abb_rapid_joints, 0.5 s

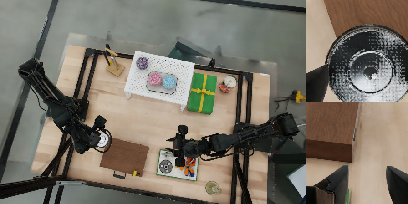R joints 24 86 51 -5 18 14, -116 -65 155, -2 78 -62, 100 4 2, 31. L joints -43 59 39 -43 -13 -13, -142 259 134, -15 -48 -86, -90 42 -8, 66. Camera -198 -5 1147, 27 4 -96, 16 -99 0
T_ROB_R: MoveAbsJ [23.7,86.0,50.8,-5.2,17.6,13.6], vmax, fine, tool0;
T_ROB_R: g_MoveTo 31.1;
T_ROB_L: MoveAbsJ [-42.7,59.0,39.2,-42.9,-13.5,-13.5], vmax, fine, tool0;
T_ROB_L: g_MoveTo 66.0;

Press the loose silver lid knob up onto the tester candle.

T_ROB_R: MoveAbsJ [18.3,80.3,38.1,17.9,17.0,7.1], vmax, fine, tool0;
T_ROB_R: g_MoveTo 29.9;
T_ROB_L: MoveAbsJ [-30.0,50.7,35.4,-31.7,-12.8,-3.0], vmax, fine, tool0;
T_ROB_L: g_MoveTo 54.7;
